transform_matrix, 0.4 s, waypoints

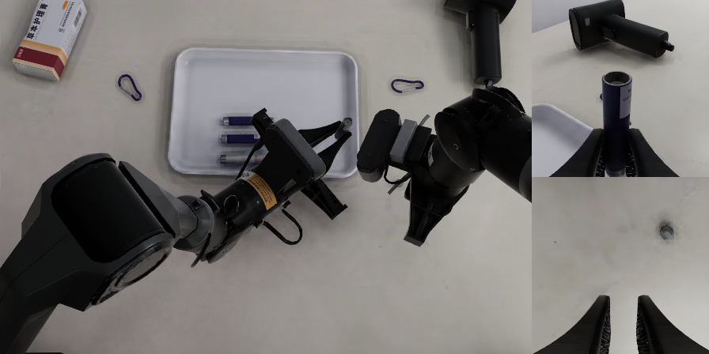R 239 -192 84, -1 0 -100, 91 -42 -1, 15. L 327 -91 62, 64 -74 -21, -77 -63 -11, 11. Camera -6 11 856, 33 -1 -94, 1 -100 1
right matrix: 0.423 0.906 -0.006 0.239 0.906 -0.423 0.000 -0.192 -0.003 -0.006 -1.000 0.084; gripper: 0.015
left matrix: 0.048 -0.767 0.640 0.327 -0.229 -0.632 -0.740 -0.091 0.972 -0.111 -0.206 0.062; gripper: 0.011

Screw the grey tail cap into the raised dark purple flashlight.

right matrix: -0.351 0.936 -0.017 0.281 0.936 0.351 -0.023 -0.186 -0.016 -0.024 -1.000 0.043; gripper: 0.031
left matrix: 0.033 -0.747 0.664 0.334 -0.239 -0.651 -0.721 -0.084 0.970 -0.135 -0.200 0.058; gripper: 0.007
